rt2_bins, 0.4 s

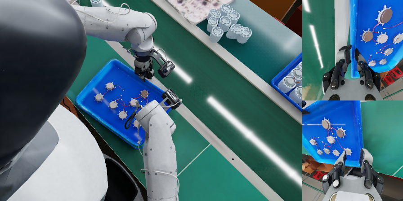R 326 12 84, 17 26 -95, 1 -97 -26, 41. L 441 178 51, -16 -22 -96, -96 -20 21, 9. Camera 141 -187 967, 25 27 -93, 73 -68 0

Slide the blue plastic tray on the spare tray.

0 128 129 128 128 128 128 169 123 162 128 128 127 188 255
